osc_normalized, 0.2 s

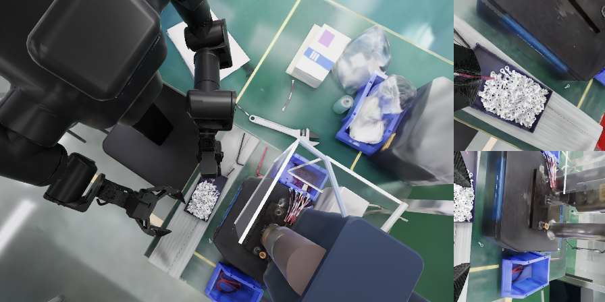R 268 -234 177, 81 10 -57, 13 -99 1, 95. L 266 -63 95, 30 -41 -86, -80 -60 0, 3. Camera 343 -85 1038, -9 14 -99, 84 55 0

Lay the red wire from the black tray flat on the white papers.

[0.000, 0.000, 0.000, 0.000, 0.000, 0.000, -1.00, 0.035, 0.340, 0.003, -0.008, 0.000, 0.077, 1.00]
